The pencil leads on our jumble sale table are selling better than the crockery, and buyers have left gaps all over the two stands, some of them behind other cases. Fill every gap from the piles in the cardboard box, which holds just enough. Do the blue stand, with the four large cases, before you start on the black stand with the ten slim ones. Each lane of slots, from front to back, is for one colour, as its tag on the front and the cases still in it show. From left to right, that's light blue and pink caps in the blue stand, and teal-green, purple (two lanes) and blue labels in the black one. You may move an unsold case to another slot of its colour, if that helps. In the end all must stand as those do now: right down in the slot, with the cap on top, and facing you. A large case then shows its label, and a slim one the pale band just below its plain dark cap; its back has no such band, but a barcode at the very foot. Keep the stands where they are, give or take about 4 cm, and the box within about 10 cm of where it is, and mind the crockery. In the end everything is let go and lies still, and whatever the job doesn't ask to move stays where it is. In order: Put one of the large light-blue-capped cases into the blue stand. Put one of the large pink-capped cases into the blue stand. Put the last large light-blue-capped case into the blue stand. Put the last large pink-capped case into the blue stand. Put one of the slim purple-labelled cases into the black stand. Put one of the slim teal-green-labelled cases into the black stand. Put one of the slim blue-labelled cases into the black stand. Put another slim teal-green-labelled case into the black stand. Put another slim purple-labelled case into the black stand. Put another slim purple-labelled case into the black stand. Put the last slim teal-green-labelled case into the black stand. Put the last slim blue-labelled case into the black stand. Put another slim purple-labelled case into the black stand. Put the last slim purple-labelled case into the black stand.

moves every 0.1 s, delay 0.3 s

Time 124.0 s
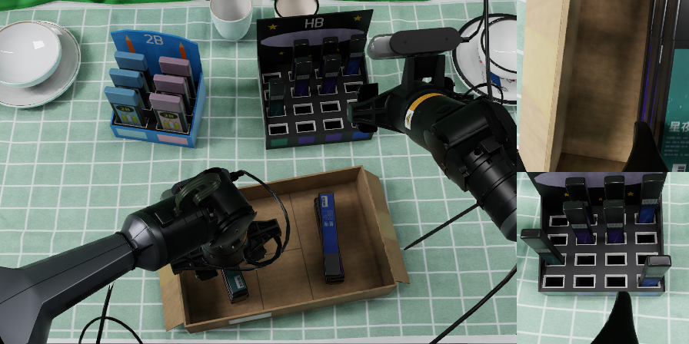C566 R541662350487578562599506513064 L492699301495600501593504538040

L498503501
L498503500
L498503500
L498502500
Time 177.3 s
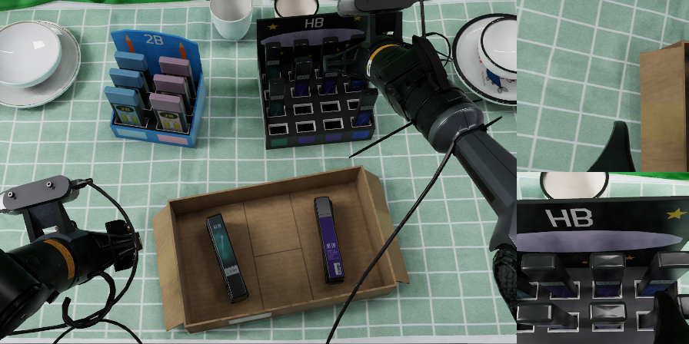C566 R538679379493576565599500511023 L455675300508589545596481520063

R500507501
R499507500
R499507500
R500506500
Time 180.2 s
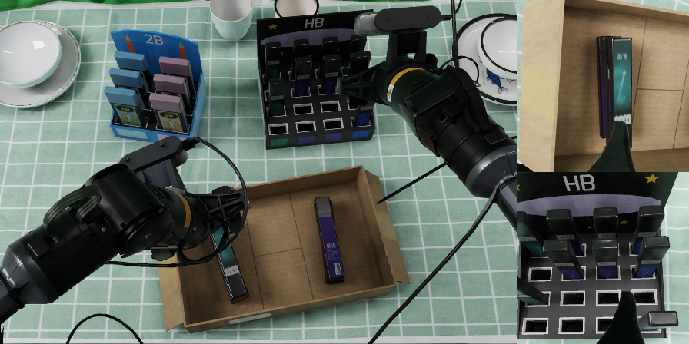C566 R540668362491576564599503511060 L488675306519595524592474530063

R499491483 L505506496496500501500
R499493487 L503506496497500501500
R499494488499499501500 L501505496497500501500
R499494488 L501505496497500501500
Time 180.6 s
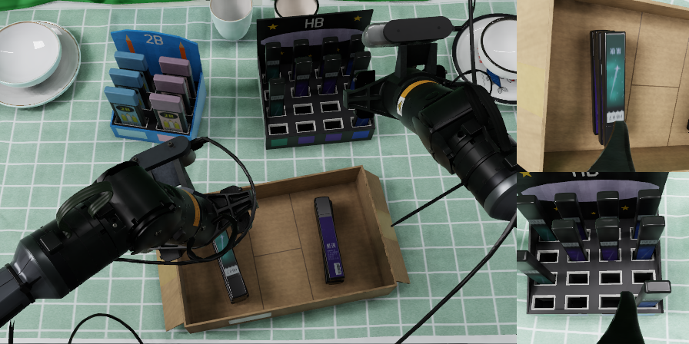C566 R541664356489577563599504512060 L490676306519595522591474531063

R499494487 L500505496497500501500
R499493487499499501500 L500505496497500501500
R499494488 L500504497
R499495490 L500503498
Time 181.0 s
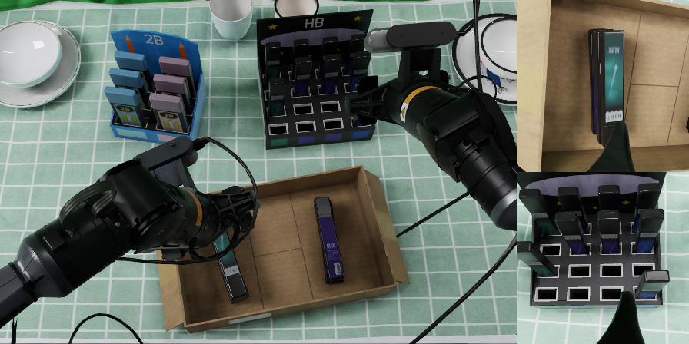C566 R541663353489577563599505512060 L490676306519596522591474531063

R499496493 L500502499
R498497494
R498497495
R499497495
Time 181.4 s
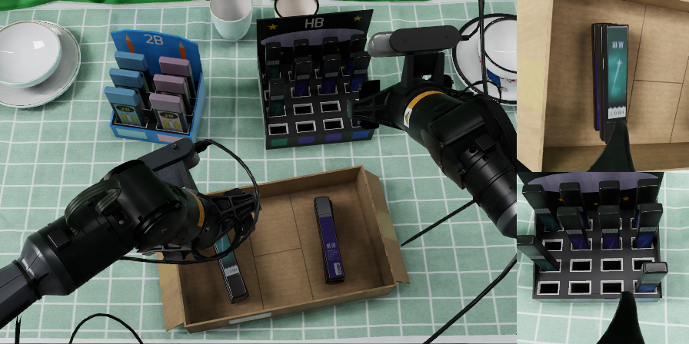C566 R542662351488577563599505512060 L491677305519596520591476532063

R498497495
R499497496
R499498497
hold
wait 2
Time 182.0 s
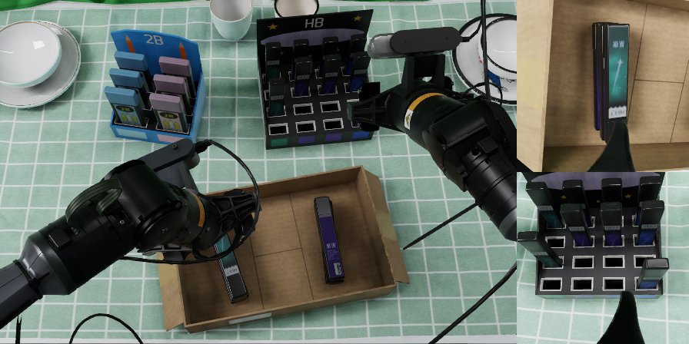C566 R541662350488577562599505513060 L491677305519596520591476532063

hold
L500503501499500501500
L500507503498500503500
L499518506496499507483
L498527509494499510483
L495536511492500513485
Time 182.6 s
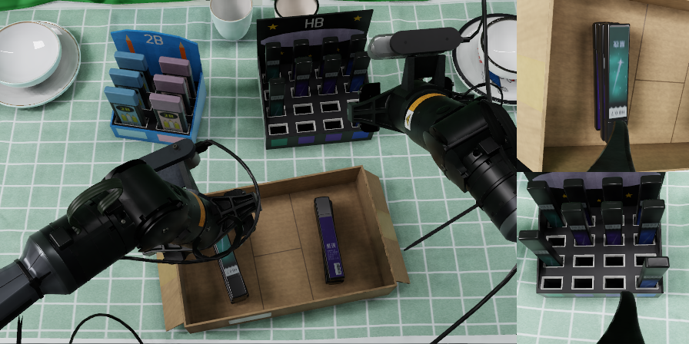C566 R541662350487577562599506513060 L491678305518597519592476532063

L493540513491500515493
L492532511493500512500
L492530508495501510500
L493530507496501508500
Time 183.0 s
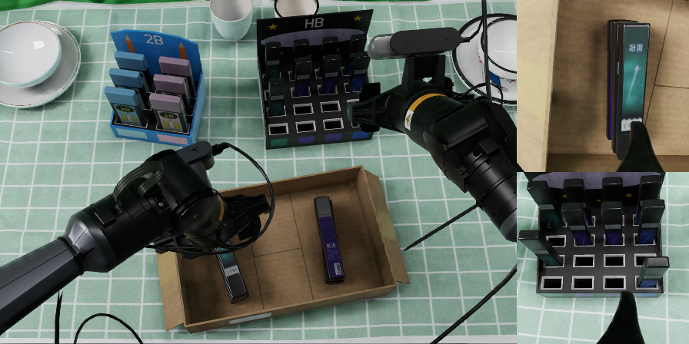C566 R541662350487577562599506513060 L492687307508599511593489534042

L495527506497501506500
L496522505499501503500
L497515505
L497512504
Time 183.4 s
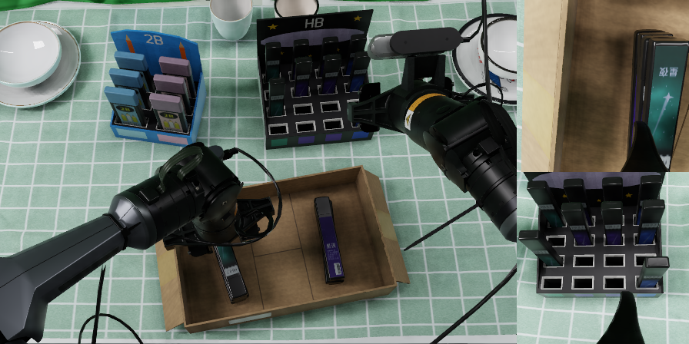C566 R541662350487577562599506513060 L490698308497600502594502535041

L497509504
L497506503
L497503503
L496503503
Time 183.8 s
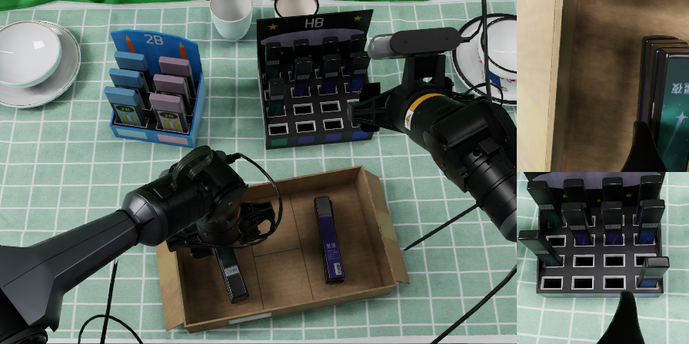C566 R541662350487577562599506513060 L490703309496600501594504534041

L496503503
L496502503
L497502502
L498501501
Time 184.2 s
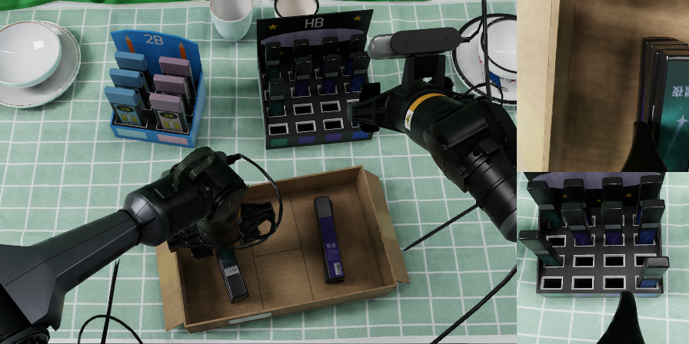C566 R541662350487577562599506513060 L490703309496600501594503534041

R498496500500502503500 L499501501500500501460
R497491501500504505500 L500500501500500500460
R494483501500508509500 L500493500500500500475
R492475501500511512500 L500486500500500500479
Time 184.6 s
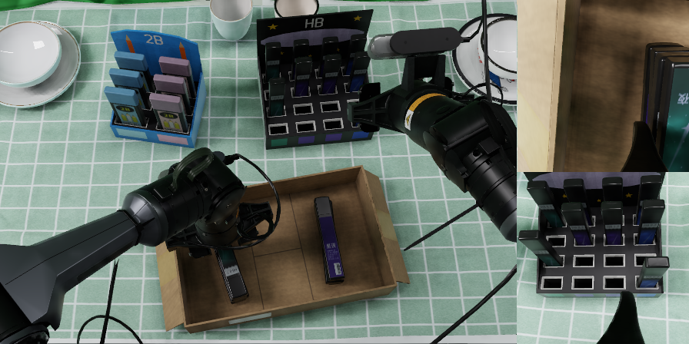C566 R541662350487577562599506513060 L489704309495600502594504534033

R491470501499515516500 L501468501504499497479
R490469501499517518500 L501450502507499493479
R491471501499517518500 L501444508509495487490
R491475501498517518500 L501446513509492484490
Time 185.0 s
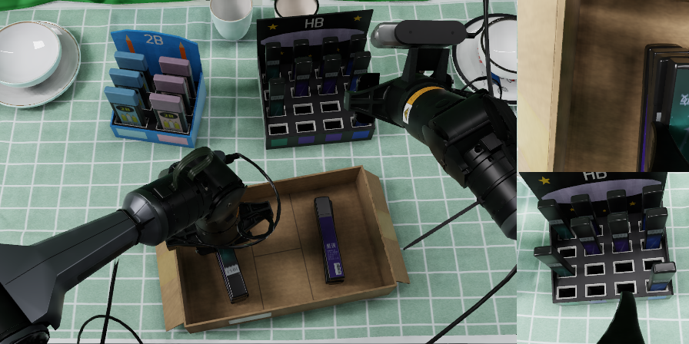C566 R539657350486576563599514505060 L489703309495600502594504534022

R494483501498513513500 L501460512506492487490
R494485502498513513500 L502464516504490485490
R493486504497514514500 L501464522503488483490
R495491504498511511500 L502471518503490485490
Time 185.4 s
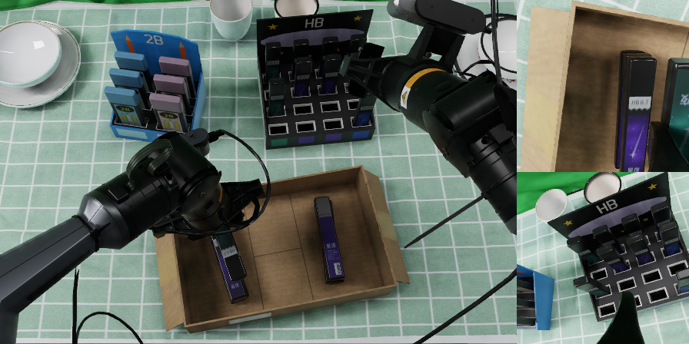C566 R536647350483574566593533487060 L488688313506599512592490538022

R495492505498512512500 L502470523504490485490
R494493506497512513500 L502468527504488484490
R494495506497511511500 L503471524504490485490
R494496507497512512500 L504470528505489484490
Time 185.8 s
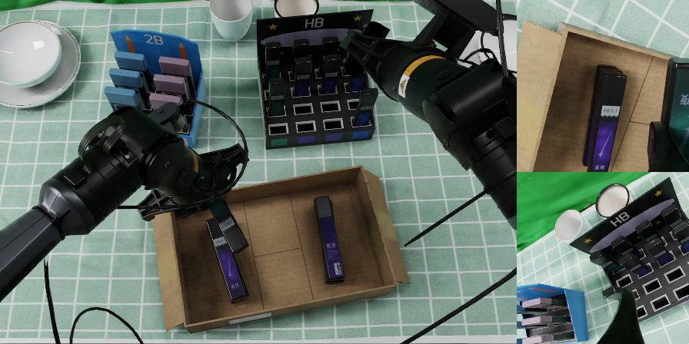C566 R534641350481572567585546475060 L487680320517597515585477548022

R492496507497513513500 L506469532506488484490
R494498507497511511500 L507472527505490486490
R494499509497511512500 L509474530505488485490
R494500510497512513500 L512477534505487484490
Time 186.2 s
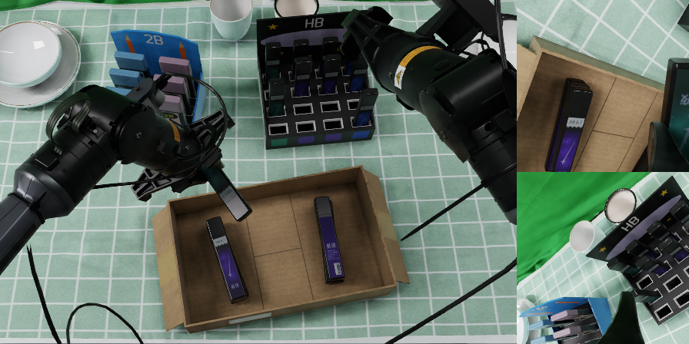C566 R532638351480570568574557463060 L487673328528594521574465557022

R495501510497511511500 L512481530504488486490
R494502511496512512500 L514480532505488486490
R492503512496512513500 L516479535505487485490
R493504511497511511500 L515480531504488486490
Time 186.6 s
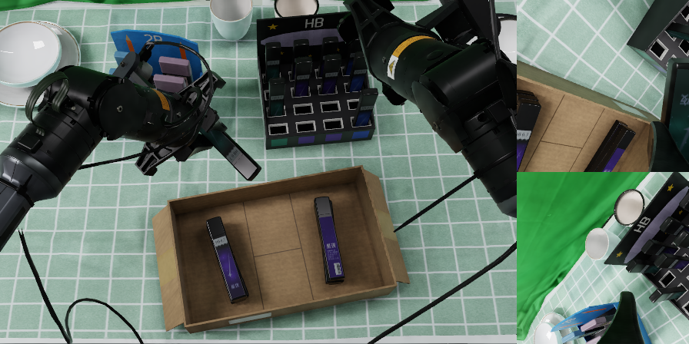C566 R531636353478569569560565453060 L488667339537588531561452563022

R493507512497511512500 L517480533504487485490
R492508515496512514500 L520481536504486483490
R493506515497511512500 L518483531504488485490
R492507516498510512500 L521483532504488484490
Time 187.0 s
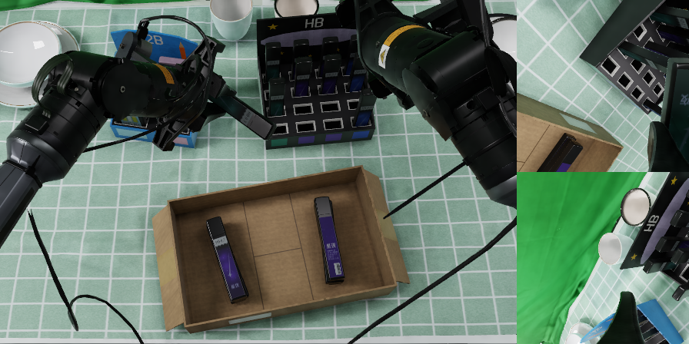C566 R529636355478569569544570444060 L492663349542582539547443568022

R492508517498511513500 L524482534504487483490
R493507515499509511500 L522483529504489484490
R495506513499507508500 L526483527504489483490
R497505511499505506500 L528484525504491483490
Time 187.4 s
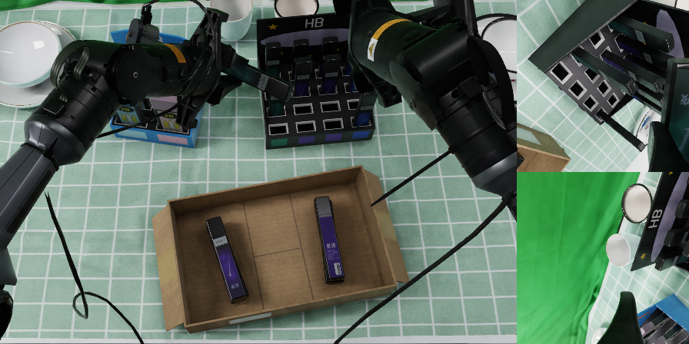C566 R527638358478568569528573437060 L496660360547574548529436571022

R498504510500504504500 L529484524503491483490
R499503509500503503500 L526486520503492485490
R500503508 L523486515502494487490
R500502507 L521486511502495488490
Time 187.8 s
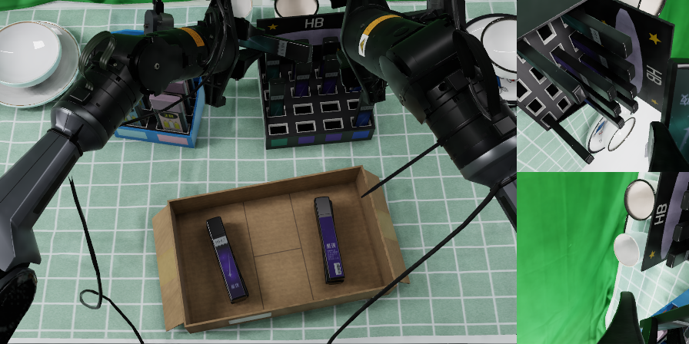C566 R525640360477568570517573434060 L502658370550565557510430571022

R500502507 L518487509502496490490
R501502507 L516487507502497491490
R501502505 L514487506502497492490
R501501503 L513487505502497492490
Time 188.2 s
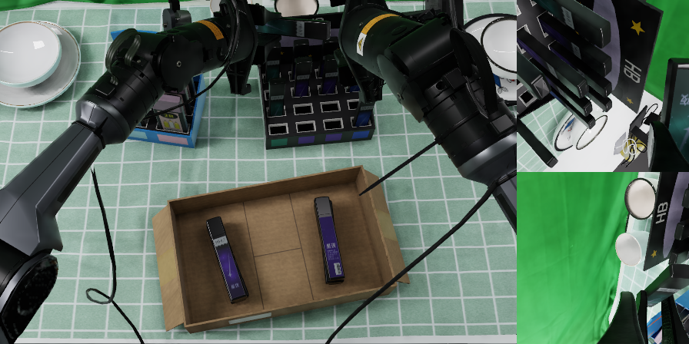C566 R524640360477568570515574434060 L507658376553559561498429571022

L513487505502498492490
L513488505503498492490
L511488503503499494490
L510488501502499495490
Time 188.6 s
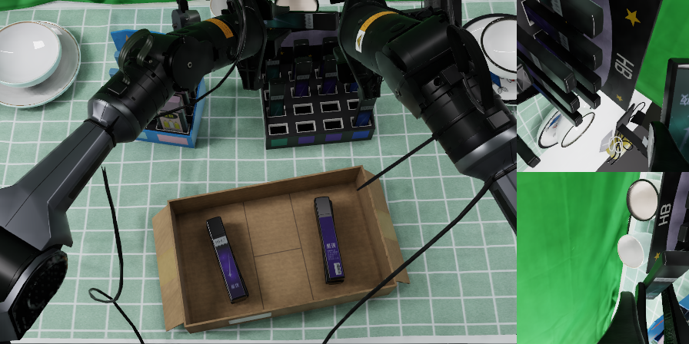C566 R524641362477567570514574434060 L510657378554556563491429570022

L508488500501500496490
L506488500501500497490
L506489499502500497490
L505491498
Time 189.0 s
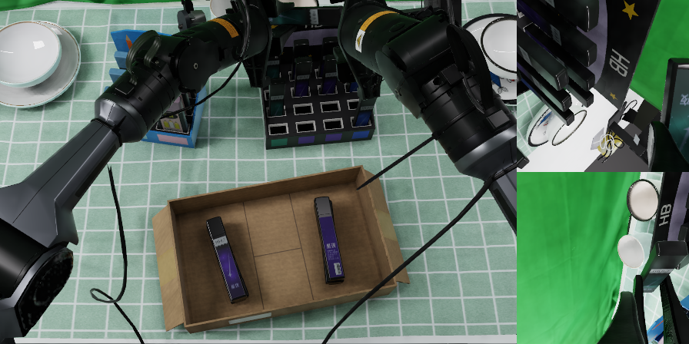C566 R524641362477567570514574434060 L512657379555554564488429569022

L504492498
L503493499
L501494500
L501494500
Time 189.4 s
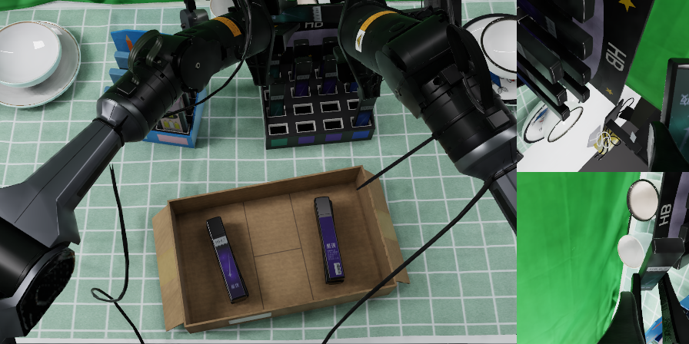C566 R524641362477567570514574434060 L513656379555553565487429569022

L500495500
L500496500
L500497500
L500497500
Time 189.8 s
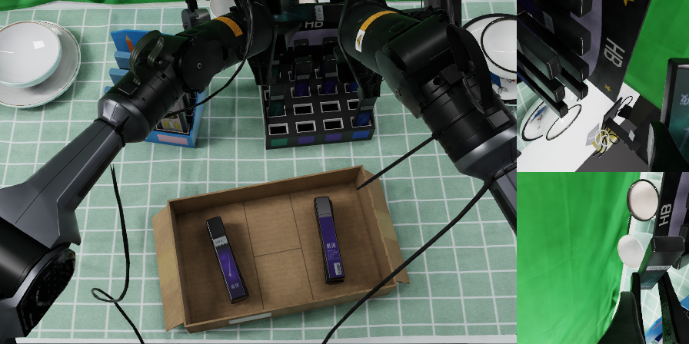C566 R524641362477567570514574434060 L513655379556552565486429569022

hold
hold
hold
hold
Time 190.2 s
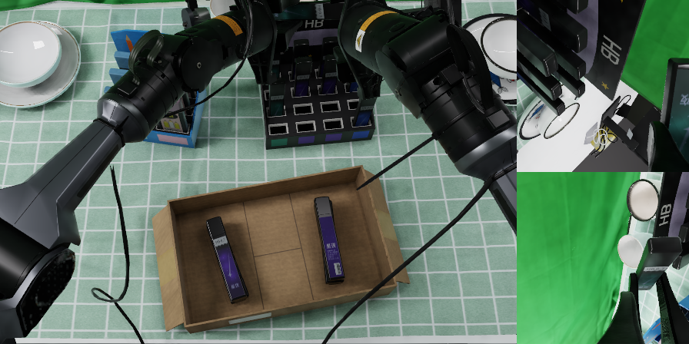C566 R524641362477567570514574434060 L513654379556551565486428568022

hold
R501503505500500500495
R501506509501500500495
R502512518501499499481
R503517525501498499483
R502518524501498498492
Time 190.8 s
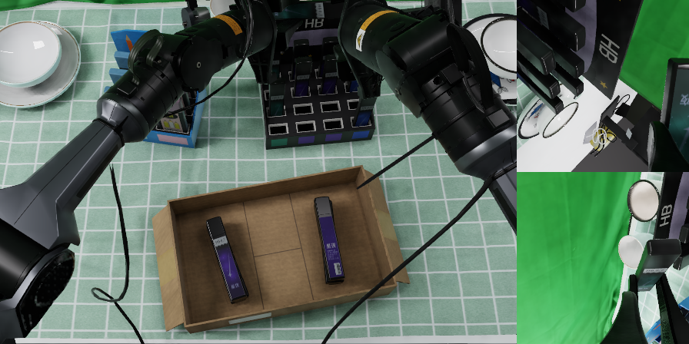C566 R525641363477567571514574434057 L513654379556551565485428568022

R501515520
R498510513
R497507509
R497504504
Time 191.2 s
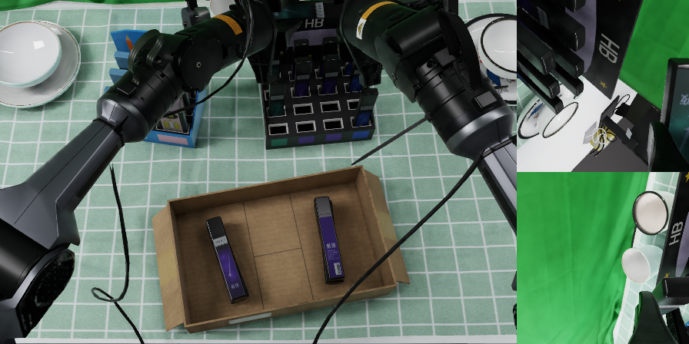C566 R526646370478567571515575435040 L513654379556551565485428568022

R497502502
R498500500
hold
hold
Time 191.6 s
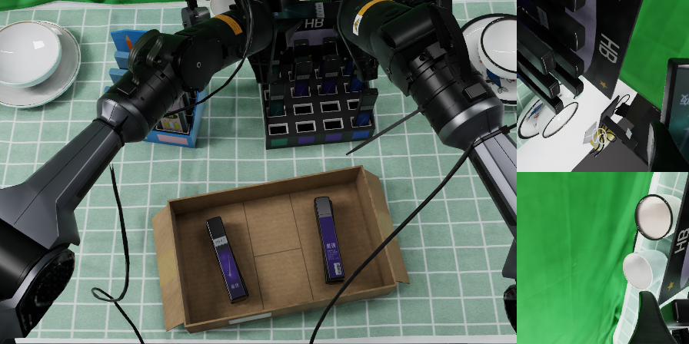C566 R526648373478566572516575436040 L513654379556551565485428568022

hold
R499501500500499501460
R499500500500500500460
R500500500500500500475
R500500500500500500478
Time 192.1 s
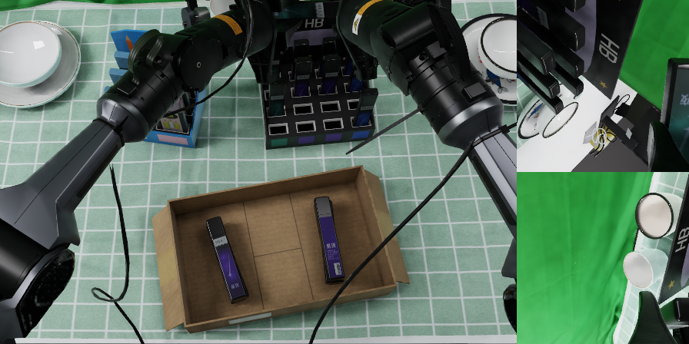C566 R526648373477566571516575436032 L513654379556551565485428568022

R500500500500500500478
R500500500500500500478
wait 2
L500501499500500501518
L500501499500500501518
L500501499499500500514
hold
